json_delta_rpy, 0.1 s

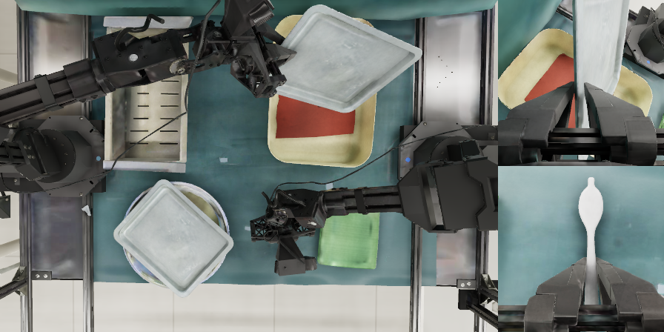R -208 -76 17, -57 -4 -82, -11 99 3, 6. L 189 -61 296, 21 -81 -55, -87 -41 27, 7. Camera 3 -3 859, -2 1 -100, 2 -100 -1

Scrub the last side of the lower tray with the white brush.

{"right": {"position": {"x": 0.4, "y": -0.2, "z": -0.2}, "grip": 0.00}, "left": {"grip": 0.00}}
